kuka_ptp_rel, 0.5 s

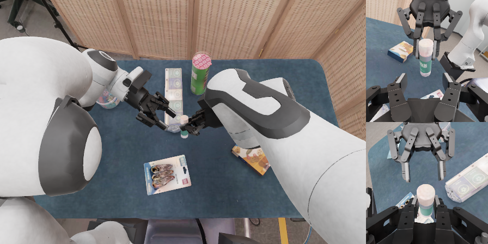R joints 23 -3 0 -144 66 134 -135, 408 35 209, -5 68 -73, 87 -32 -36, 24. L joints -19 21 28 -125 -58 84 84, 420 102 191, -38 -85 -36, -89 22 40, 58. Camera 152 3 862, 37 7 -93, 15 -99 -1

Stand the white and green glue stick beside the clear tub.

R: PTP_REL {A1 0.01, A2 0.09, A3 0.00, A4 0.11, A5 -0.02, A6 -0.02, A7 0.09}
R: GRIP(0.0)
L: GRIP(58.0)
